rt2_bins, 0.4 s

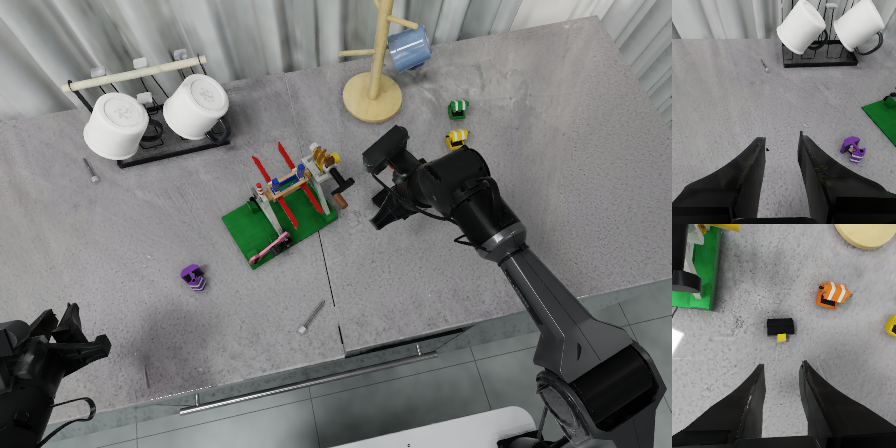R 448 -170 120, 41 7 -91, 47 -87 15, 26. L 326 339 188, 84 2 -54, 2 -100 -1, 24. Camera 141 -2 759, 39 -7 -92, -20 -98 -1

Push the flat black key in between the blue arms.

0 142 123 103 133 137 129 186 128 127 128 128 127 127 190
